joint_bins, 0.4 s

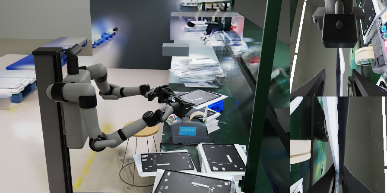R joints -3 3 -8 -118 -77 -13 -30, 662 -39 219, 90 44 0, 1 0 100, 8. L joints -7 45 -10 -128 -39 -18 -18, 565 57 221, 66 -75 -2, -3 0 -100, 39. Torso joints 473. Base. Camera 474 -1673 861, -4 94 -34, 100 4 0

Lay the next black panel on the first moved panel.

128 128 128 128 128 128 128 0 123 121 123 134 124 129 127 112 128 128 128 128
